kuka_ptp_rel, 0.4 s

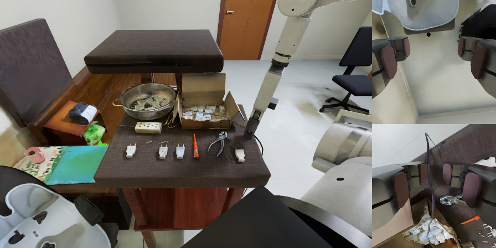R joints 76 50 97 105 139 -66 -9, 328 -537 32, 4 7 -100, -38 92 5, 41. L joints -145 -72 114 -110 -67 146 -22, 443 441 -25, -6 -1 -100, -65 -76 5, 102. Torso joints 254. Base. Head -35 40. Camera 48 -35 515, 63 -43 -65, -57 -82 0

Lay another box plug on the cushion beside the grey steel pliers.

R: PTP_REL {A1 0.93, A2 -0.02, A3 0.02, A4 -1.07, A5 0.11, A6 -1.42, A7 -0.16}
R: GRIP(38.4)
SET_base({forward 0.0, left 0.0, turn_left 0.05})
